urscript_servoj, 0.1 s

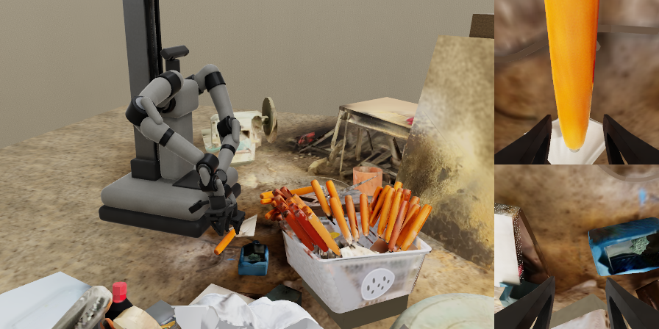R joints -43 76 -62 -97 -88 -44 -14, 356 -379 190, 18 0 -98, 1 100 0, 44. L joints -29 -22 -95 -52 -8 71 -44, 290 -125 44, -1 20 -98, -99 14 4, 44. Camera 897 -1664 941, -31 89 -34, 94 33 0
servoj([-0.7508, 1.3304, -1.0844, -1.6979, -1.5330, -0.7688, -0.2439]) # right
rq_move(132) # right
servoj([-0.5091, -0.3793, -1.6582, -0.9107, -0.1320, 1.2445, -0.7693]) # left
rq_move(130) # left

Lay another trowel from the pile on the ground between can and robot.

rq_move(130) # right
servoj([-0.7022, -0.2465, -1.6336, -1.2519, -0.0460, 1.3304, -0.7910]) # left
rq_move(126) # left
